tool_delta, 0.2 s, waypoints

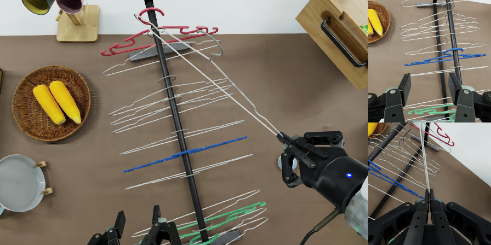R 197 468 43, -34 75 56, 75 -15 65, 4. L -73 392 -88, -4 86 51, 99 -4 14, 54. Camera 874, 0 99 16, 100 0 0

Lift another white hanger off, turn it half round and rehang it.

R470417488477502511497 L534557487513501468501
